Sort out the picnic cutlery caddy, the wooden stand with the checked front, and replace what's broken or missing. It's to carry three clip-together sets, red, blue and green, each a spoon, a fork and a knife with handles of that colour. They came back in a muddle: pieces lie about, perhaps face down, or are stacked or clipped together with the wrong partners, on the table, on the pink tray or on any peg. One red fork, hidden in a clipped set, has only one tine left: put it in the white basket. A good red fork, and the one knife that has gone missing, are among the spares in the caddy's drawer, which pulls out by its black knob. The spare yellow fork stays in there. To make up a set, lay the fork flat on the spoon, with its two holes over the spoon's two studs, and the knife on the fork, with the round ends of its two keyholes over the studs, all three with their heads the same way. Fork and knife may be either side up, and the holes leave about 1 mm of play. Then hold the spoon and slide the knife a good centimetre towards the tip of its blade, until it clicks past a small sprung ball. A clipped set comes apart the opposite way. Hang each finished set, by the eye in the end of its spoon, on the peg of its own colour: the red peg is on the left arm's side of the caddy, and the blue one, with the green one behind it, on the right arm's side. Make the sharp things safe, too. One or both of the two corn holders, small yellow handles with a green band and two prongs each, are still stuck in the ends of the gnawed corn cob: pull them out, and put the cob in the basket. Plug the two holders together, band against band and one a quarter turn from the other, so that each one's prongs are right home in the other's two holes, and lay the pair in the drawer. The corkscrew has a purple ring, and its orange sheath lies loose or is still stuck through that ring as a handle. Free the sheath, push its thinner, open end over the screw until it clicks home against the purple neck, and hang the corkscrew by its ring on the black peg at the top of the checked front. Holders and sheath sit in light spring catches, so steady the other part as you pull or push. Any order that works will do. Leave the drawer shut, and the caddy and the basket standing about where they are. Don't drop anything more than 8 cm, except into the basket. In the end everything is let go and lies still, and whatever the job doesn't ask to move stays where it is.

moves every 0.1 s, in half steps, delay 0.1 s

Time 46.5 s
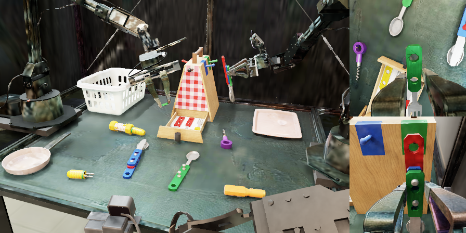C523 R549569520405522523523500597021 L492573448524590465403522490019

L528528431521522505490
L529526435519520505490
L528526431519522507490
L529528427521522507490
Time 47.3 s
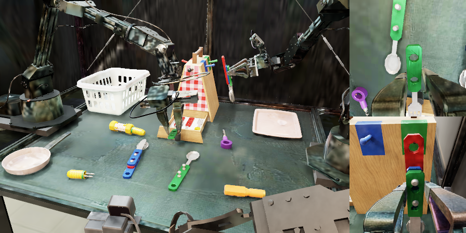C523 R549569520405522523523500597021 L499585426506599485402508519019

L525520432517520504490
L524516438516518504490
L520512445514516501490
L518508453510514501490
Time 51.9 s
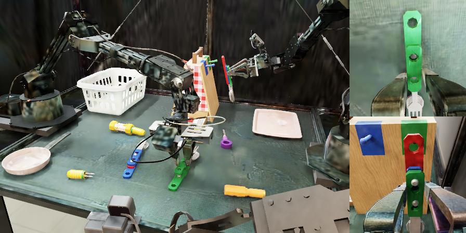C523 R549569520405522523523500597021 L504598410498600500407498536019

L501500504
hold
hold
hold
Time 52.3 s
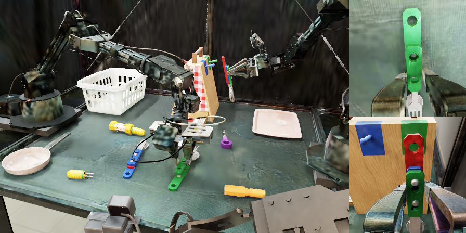C523 R549569520405522523523500597021 L504598410498600500407498536019

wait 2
L500504500
L498510501501500502490
L498516501
L498522501
L498520501
L498526500
L498530500
L498532500
L498530500
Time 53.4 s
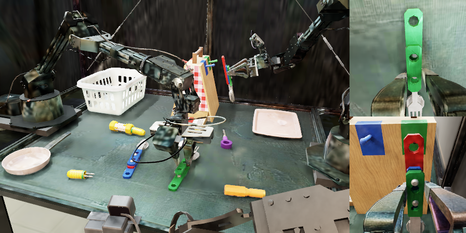C523 R549569520405522523523500597021 L505598410498600500407498536019

L498526500
L498524500
L498524500
L498524500
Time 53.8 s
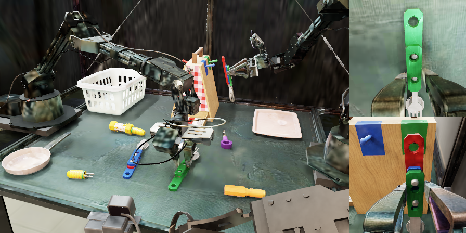C523 R549569520405522523523500597021 L505600410498600500407498536019

L498516500
L498508500
L500502498
L498502500
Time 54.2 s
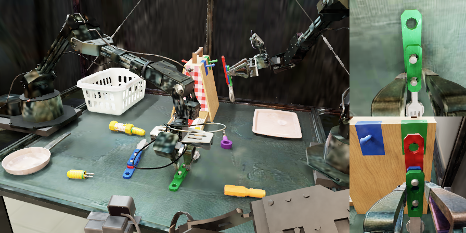C523 R549569520405522523523500597021 L504602410497600501407497536019

hold
hold
hold
L498500500500500500518
L500500500500500500518
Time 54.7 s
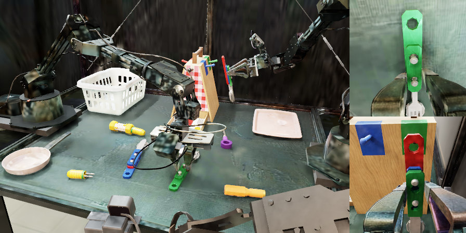C523 R549569520405522523523500597021 L505602410497600501407497536021

L500502502500500500515
L500500500
hold
hold
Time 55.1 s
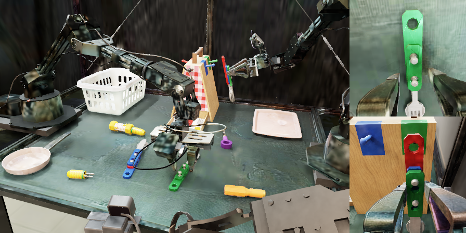C523 R549569520405522523523500597021 L505602410497600501407497536036

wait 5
R502498469504492491490 L497470503500500500514
R501496438509484482490 L494442507500500500514
R503488433511482480490 L494428509500500500508
R501486432513482481490 L481434526
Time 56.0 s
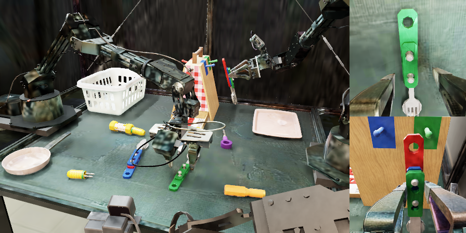C523 R550570514406528518518497598021 L503599411495600502407495536049

R498486427513480481490 L466452545
R495490422511478480490 L458460560
R495490422511478480490 L458468568
R496490425511478480490 L456474569
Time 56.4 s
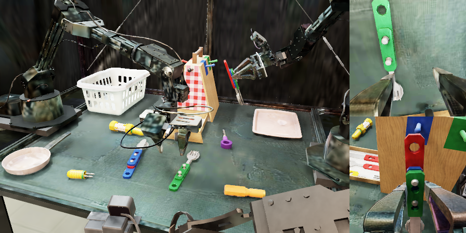C523 R551569503408538510506489599021 L496593418495600502407495536049

R497492423511478480490 L454478569
R497496448508486485490 L470484546
R497498448508486485490 L470486546
R499496440508484484490 L462486554
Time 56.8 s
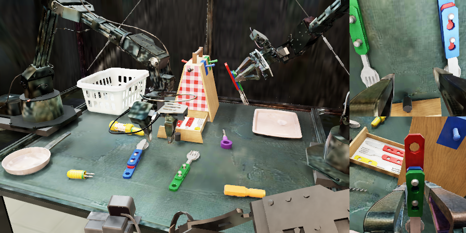C523 R551567492412547503494483598021 L488591428496600501407495536049

R497494429509480482490 L453484564
R496496450505486487490 L469488548
R496500450506486485490 L467490547
R496502441506484483490 L459492556
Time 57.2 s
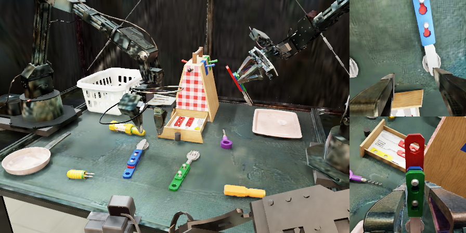C523 R551566482416555497483478596021 L481589437496600501407496536049

R493502428509482480490 L453490564
R494502449505488487490 L469492548
R493504447506486485490 L485496525500462500500
R492508434507482479490 L496502509500424500500
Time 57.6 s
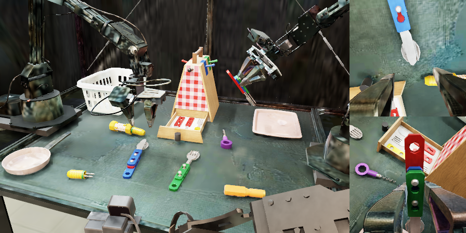C523 R551565472422563493472475593021 L475587445497600501406497533049

R489508431507482479490 L499502504500422500500
R483512428509480480490 L501502502502420500500
R481514427510480478490 L501500502502410500500
R482514434509480480490 L501500502501418502500
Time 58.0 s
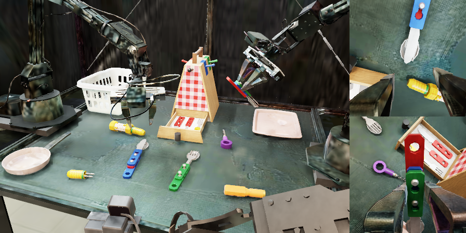C523 R549566461431572489459474588021 L474587445497600499402496482049

R478516433509480480490 L504502501500420500500
R474520432510480478490 L506502500500412500500
R473518433509480480490 L508502502500418500500
R469522434511480480490 L508502502502420500500
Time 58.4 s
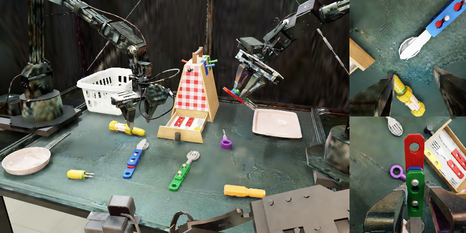C523 R544568447443581485444476579021 L473587445497600496430496429049

R467526436512480478490 L508502502502414500500
R465526435512480478490 L510504502502418500500
R460528438512480478490 L510504502502418500500
R453528443513480481490 L509504504502418500500
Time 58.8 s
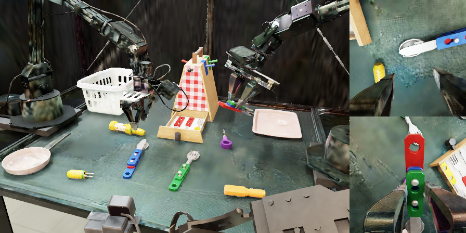C523 R539571435456588484433479571021 L473586444499600495477495403049

R449528442513478481490 L509506506501416502500
R447526441513478481490 L509506506501416502500
R445526441513480481490 L509506506501414502500
R442526442513480481490 L507506504502416500500
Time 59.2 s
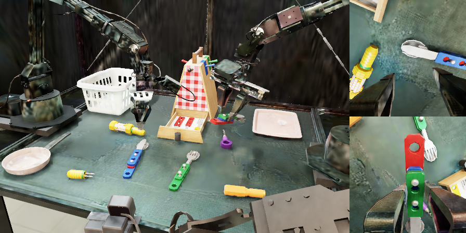C523 R532575425467593485424483563021 L473586444501600495525494403049

R460518461509486488490 L507506504502448500500
R457520466509486488490 L507506506502448500500
R447524466512486486490 L505506505502432500500
R438530451513480483490 L506506508501420502500
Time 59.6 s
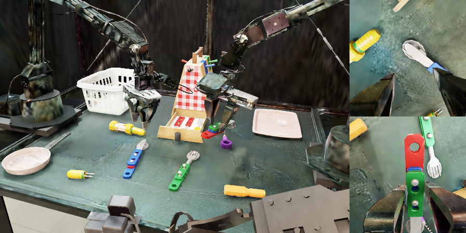C523 R525579417478597488417488555021 L474586444503600495562494422049

R454522462509484488490 L504506507501448502500
R448522477507486489490 L504506509504478501500
R434524485509488490490 L502506507504494501500
R421530484509486488490 L500506506
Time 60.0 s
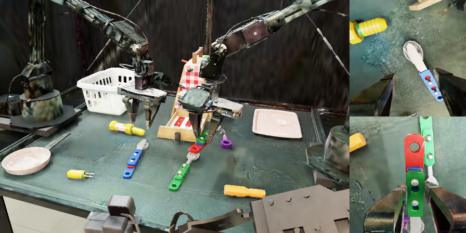C523 R517583411488599491412493546021 L475586444504600495582494443049

R444522484506488491490 L501506504
R442522492506490493490 L501506504
R429524503508490494490 L501506504
R418528506508490492490 L499506504
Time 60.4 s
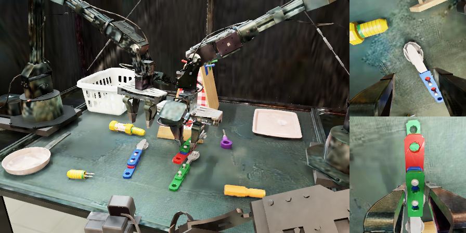C523 R506588410495600494409498541021 L475587445504600496582494443049

R439518503505492495490
R443522504505490497490 L519506490495492503500
R435528504505488497490 L540506481490484506500
R430534507505490495490 L551504478488482507500
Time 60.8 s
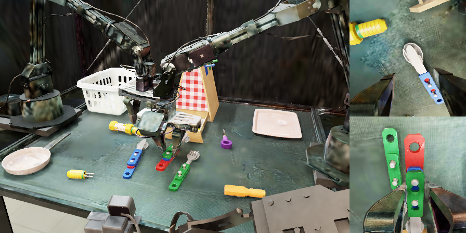C523 R495594411501600496407502536021 L477588443502600495584495446049

R448548503505492497490 L562502474484476506500
R467560502504494501490 L568504468482474508500
R480542499503496503490 L551500476486482505500
R486518499 L547498479488484505500
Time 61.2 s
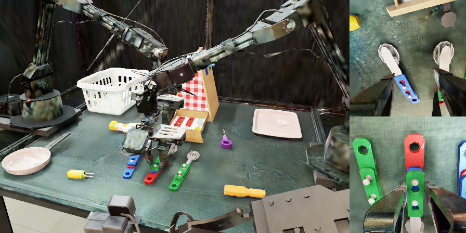C523 R489602412504600498406505534021 L486589439499599487590496457049

R488500499503496505490 L545498478486482505500
R490498498 L544498480487482503500
R490498498 L539496483489486501500
R490498498 L524502487494492500500
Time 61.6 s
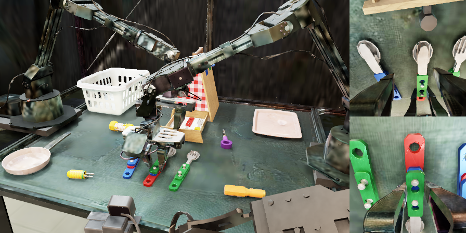C523 R489603412504600498406504534021 L493591436497598480594496466049

R493498496 L513508491
R495500497 L506510493
L504510493
L502508490
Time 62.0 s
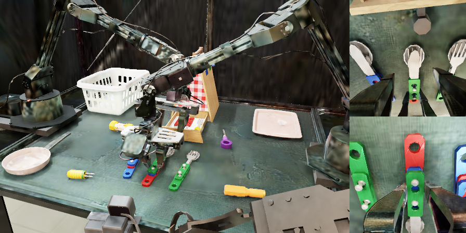C523 R488603412502600499406503533021 L495593435496598479595497468049

L501510490
L498512491
L496506493
L496500493
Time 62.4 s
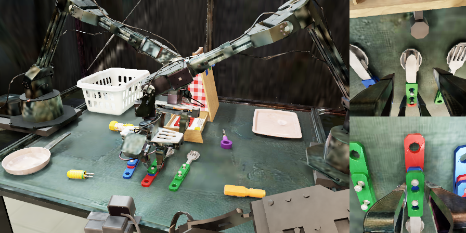C523 R488603412502600499406502533021 L495595435497598479595496469049

L496498493
L496498493
L496498493
L496498493
L497496495
L499496496
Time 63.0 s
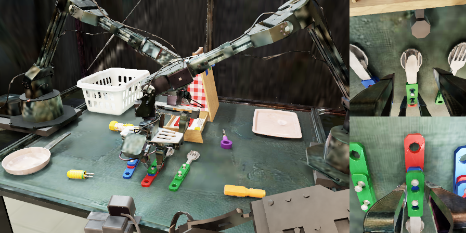C523 R488603412502600499406502533021 L495595434497598479595496469049

L500496500
L500496500
L500496500
hold
L502496500
L502496499
L502496500
L502496500
L502496500
L500510498
L499520496
L497528495500502500500
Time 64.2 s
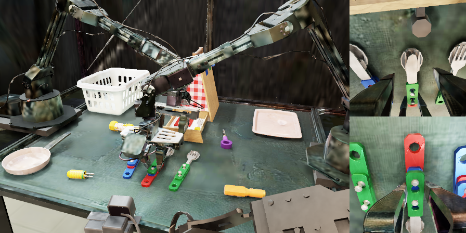C523 R488603412502600499406502533021 L495596434498598478595495469049

L495528497
L492532498
L492534498
L492534498
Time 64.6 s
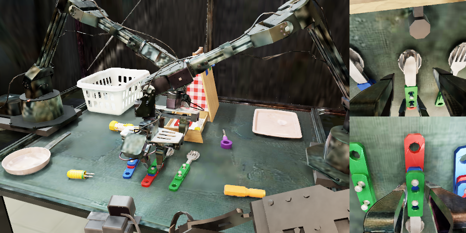C523 R488603412502600499406502533021 L495598433499597478595494469049

L492534498
L492532498
L492528498
L492522498
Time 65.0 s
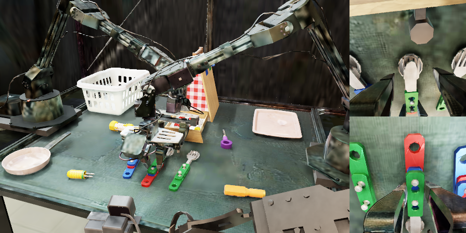C523 R488603412502600499406502533021 L495601432499597478595494469049

L494518500
L494518500
L494518500
L493516502
L496512501
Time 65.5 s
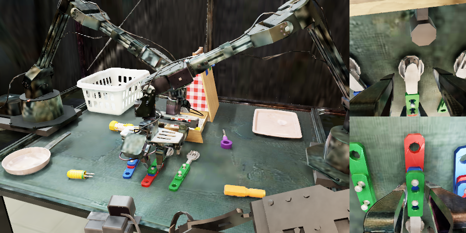C523 R488603412502600499406502533021 L495602432498598478595495468049

L498508501
L498504500
hold
hold
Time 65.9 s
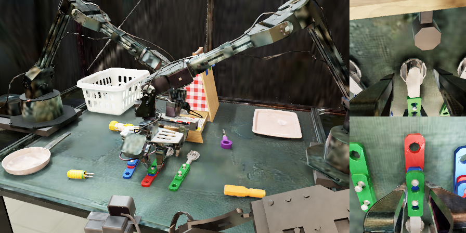C523 R488603412502600499406502533021 L494603432497598478595496468049

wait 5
L500500500500500500495
L500500500500500500495
L500500500500500500495
L500500500500500500495
L500500500500500500495
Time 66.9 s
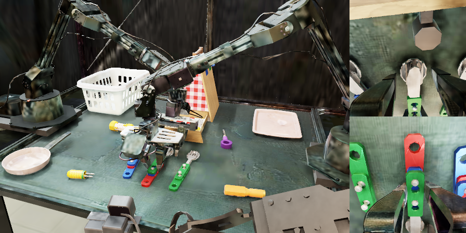C523 R488603412502600499406502533021 L494603432497598478595496468043

L500500500500500500495
L500500500500500500495
L500500500500500500495
L500500500500500500495
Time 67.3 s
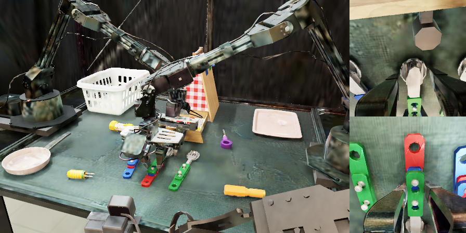C523 R488603412502600499406502533021 L494603432497598478595496468037

L500500500500500500495
L500500500500500500495
L500500500500500500495
L500500500500500500495
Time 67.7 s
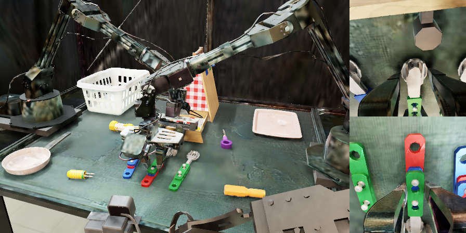C523 R488603412502600499406502533021 L494603432497598478595496468034

L500500500500500500507
hold
hold
hold
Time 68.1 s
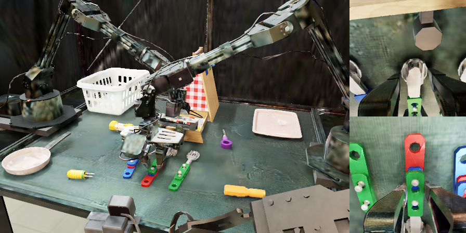C523 R488603412502600499406502533021 L494603432497598478595496468034

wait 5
R500486502491502502490
R495472503484502504490
R494474492488502505490
R491476485494502507490
R489480479498502508490
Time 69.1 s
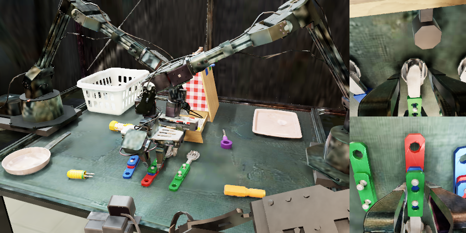C523 R488603411502600494405504532021 L494603432497598478595495468034

R486480472498502510490
R485478463498500510490
R484480457498498510490 L503500503
R489478468498498508490 L503500505
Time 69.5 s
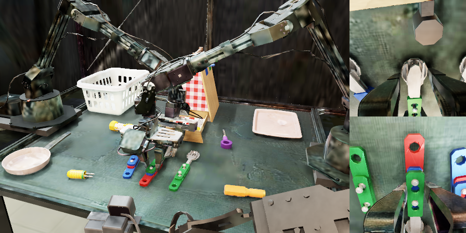C523 R487602411500600494406502534021 L493603431497598478594496467034

R493478480497498505490 L506500508
R496478483497496503490 L506500510
R497476489 L506500510
R498476493 L506500510
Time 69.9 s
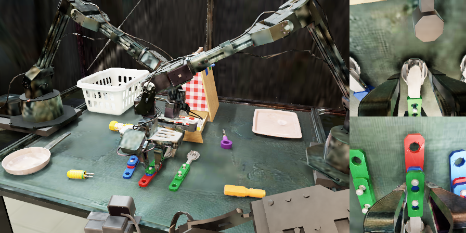C523 R486602410500600494406502534021 L493603431497597478594496467034

R497474495 L504500509
R499480496498500501490 L504500509
R501486496 L502500507
R500486494 L502500507
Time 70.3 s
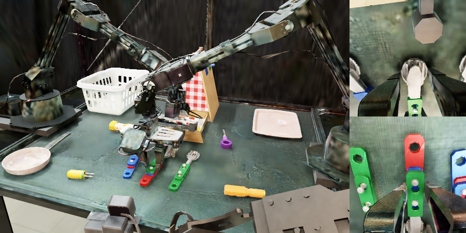C523 R487602410501600494406503534021 L494603431497597478594496467034

R498484491
R498484491
R498484491
R498484491
R498484491
R498486491
R498488493
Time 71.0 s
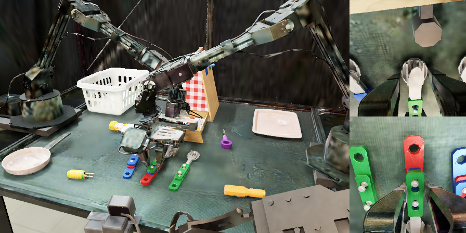C523 R487602411501600493406503534021 L494603432497598478595496468034

R498490493
R498490493
R497494495
R497496495
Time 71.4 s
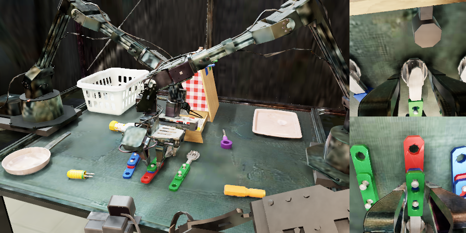C523 R487601411500600493406503534021 L494603432497598478595495468034

R497496495
R497496495
R497498495
L497502495
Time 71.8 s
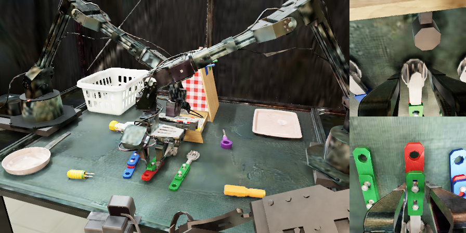C523 R487600409499600492406502533021 L494603433497598478595495468034

R500506506 L496502491
R501506504 L498502493
R501506504 L498502493
R501506504 L498502493
R501506504 L498500493
R501506504 L498500493
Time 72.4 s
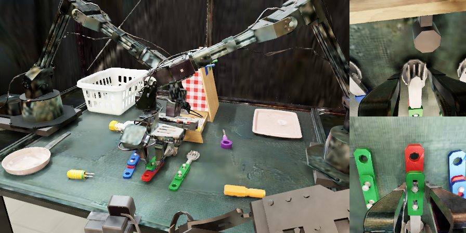C523 R487599409499600493406501533021 L494603433497598479595496468034

R501506504 L498500493
R501508504 L500498494
R503508505 L500496494
R503508505 L500496494
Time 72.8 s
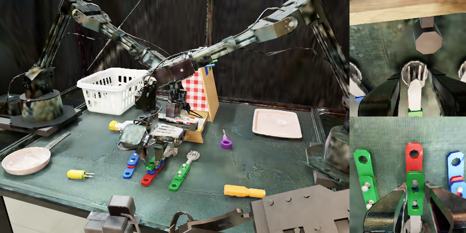C523 R486599409499600493406501533021 L494604433497598479595496468034

R503508505 L501496496
R503506505 L501496496
R503504505 L499498496
R503504505 L499496496
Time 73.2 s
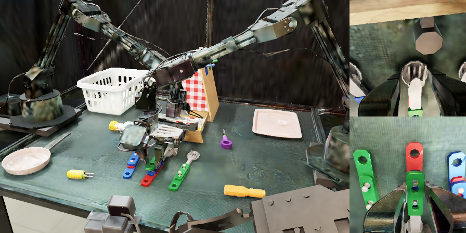C523 R487600409499600493406501533021 L494604433497598479595496468034

L499498496
hold
hold
hold
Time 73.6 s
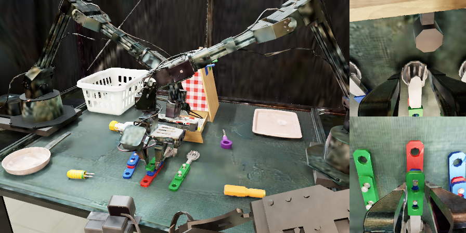C523 R487600409499600493406502533021 L494604432497598478595496468034

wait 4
R500496500 L500498500500500500514
R500492500 L500498500500500500509
R500494500
R498494500
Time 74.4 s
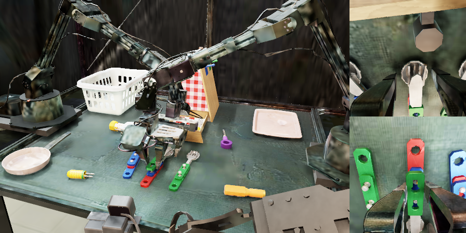C523 R487600409500600493406502533021 L494604432497598478595496468043

R498494500
R498494500
R498494500
R498494500
R498494500
R496494499
R496494499
R496494499
R498496500
R498496500
R498496500
R498496500
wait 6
R493484478 L504470507500500500507
R485470455 L507442514500498500507
R484468449 L511432515500498498505
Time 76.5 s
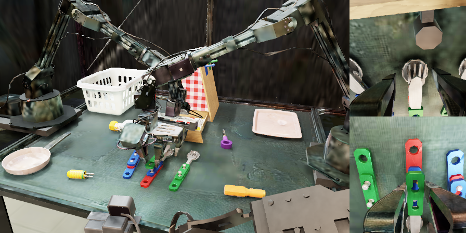C523 R486598408499600493406502534021 L494601432496598479594496467047

R517478459504498499490 L539446510500500498500
R548490475509500496490 L563462505
R552494488509502496490 L561478503500502502500
R560502501509502496490 L557496502
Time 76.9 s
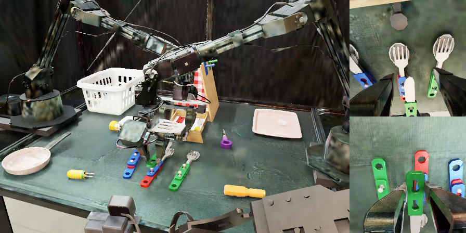C523 R489593403499600496406501534021 L501590432498598478594494467050

R564508508509502496490 L553504501
R563510512507502496490 L548508500501502502500
R555512510507502498490 L541506500
R546512507507500498490 L534508503
